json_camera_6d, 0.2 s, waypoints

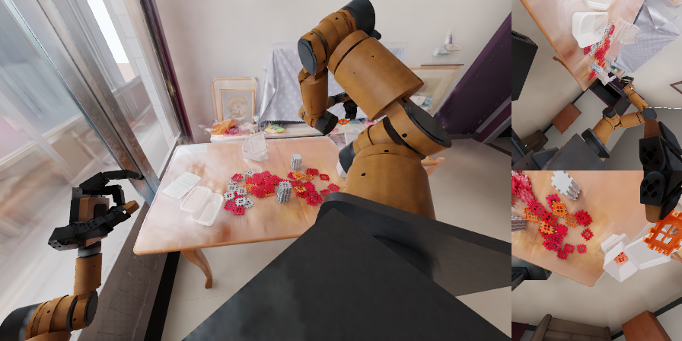R 459 -272 882, 30 79 54, -95 24 19, 50, tips -94 -73 150, -108 -129 150, -80 -143 149, -37 -90 42, -19 -109 35. L -335 66 463, 97 -19 18, -26 -71 65, 69, tips -93 70 152, -117 143 154, -92 160 151, -37 91 42, -18 109 35. Base. Head -38 42. Camera 686, 0 -75 -66
{"right": {"position": [0.459, -0.272, 0.882], "rotation": [-0.021, 0.572, -0.820, -0.953, 0.235, 0.189], "gripper": 0.050, "thumb": [-0.094, -0.073, 0.150], "index": [-0.108, -0.129, 0.150], "middle": [-0.080, -0.143, 0.149], "ring": [-0.037, -0.090, 0.042], "little": [-0.019, -0.109, 0.035]}, "left": {"position": [-0.335, 0.066, 0.463], "rotation": [-0.005, 0.678, 0.735, -0.257, -0.711, 0.655], "gripper": 0.069, "thumb": [-0.093, 0.070, 0.152], "index": [-0.117, 0.143, 0.154], "middle": [-0.092, 0.160, 0.151], "ring": [-0.037, 0.091, 0.042], "little": [-0.018, 0.109, 0.035]}, "base": [0.000, 0.000, 0.000], "head": [-0.663, 0.733]}

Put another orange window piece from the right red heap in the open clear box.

{"right": {"position": [0.504, -0.238, 0.874], "rotation": [-0.236, 0.561, -0.793, -0.966, -0.047, 0.254], "gripper": 0.049, "thumb": [-0.094, -0.073, 0.150], "index": [-0.109, -0.130, 0.149], "middle": [-0.080, -0.143, 0.149], "ring": [-0.038, -0.091, 0.042], "little": [-0.019, -0.109, 0.035]}, "left": {"position": [-0.335, 0.066, 0.463], "rotation": [-0.005, 0.678, 0.735, -0.258, -0.711, 0.655], "gripper": 0.068, "thumb": [-0.093, 0.070, 0.152], "index": [-0.118, 0.143, 0.154], "middle": [-0.092, 0.160, 0.151], "ring": [-0.037, 0.091, 0.042], "little": [-0.018, 0.109, 0.035]}, "base": [0.000, 0.000, 0.000], "head": [-0.661, 0.733]}
